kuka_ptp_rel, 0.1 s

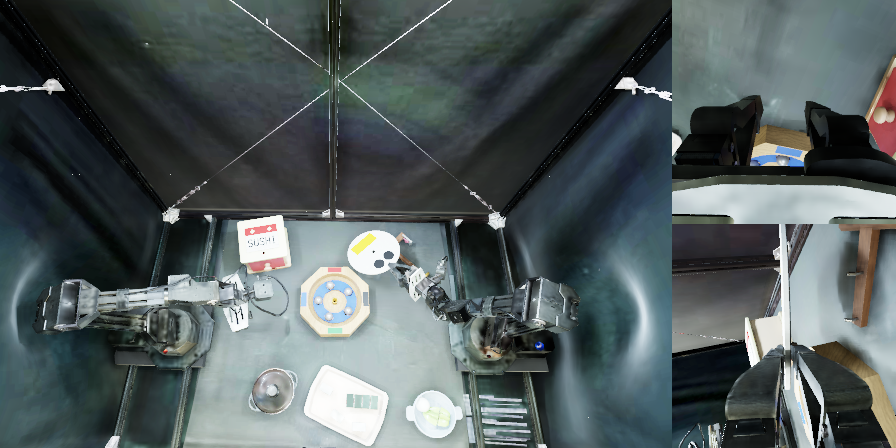R joints -19 -7 71 39 -51 73, 202 -184 128, 72 62 -32, -22 -23 -95, 5. L joints 12 -28 45 2 62 -8, 54 243 158, 6 -18 -98, 95 31 0, 35. Camera -206 -10 1247, 44 0 -90, 2 -100 1

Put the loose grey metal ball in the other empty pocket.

R: PTP_REL {A1 2.54, A2 0.70, A3 -0.74, A4 1.42, A5 -0.39, A6 -0.44}
R: GRIP(0.0)
L: PTP_REL {A1 0.05, A2 0.00, A3 -0.01, A4 -0.10, A5 0.04, A6 0.09}
L: GRIP(34.3)
